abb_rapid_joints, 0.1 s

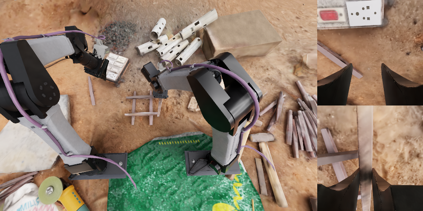R joints 36 122 71 -24 19 43, 342 -31 74, 39 -12 -91, -17 -98 5, 19. L joints 9 123 90 -41 10 33, 438 299 136, 30 -13 -95, -42 -91 -1, 46. Camera 51 -1 676, 36 -2 -93, -3 -100 1
T_ROB_R: MoveAbsJ [36.0,122.0,71.0,-23.9,18.9,42.8], vmax, fine, tool0;
T_ROB_R: g_MoveTo 18.5;
T_ROB_L: MoveAbsJ [9.1,123.3,90.1,-40.7,9.9,32.8], vmax, fine, tool0;
T_ROB_L: g_MoveTo 46.0;

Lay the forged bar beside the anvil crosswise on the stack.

T_ROB_R: MoveAbsJ [44.7,116.8,69.6,-22.9,19.8,42.3], vmax, fine, tool0;
T_ROB_R: g_MoveTo 0.0;
T_ROB_L: MoveAbsJ [17.9,128.6,98.6,-38.7,5.7,13.3], vmax, fine, tool0;
T_ROB_L: g_MoveTo 45.6;
